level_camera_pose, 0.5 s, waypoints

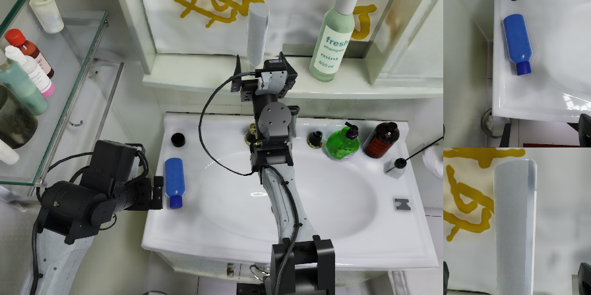R 70 498 527, -9 -32 94, 99 3 10, 97. L -211 621 262, 2 87 49, 100 0 -4, 98. Camera 940, -3 86 51, 100 4 0
R517625382491468594599503510097 L447655315502587549600500496098

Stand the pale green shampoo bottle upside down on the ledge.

R534629373514479597599503487098
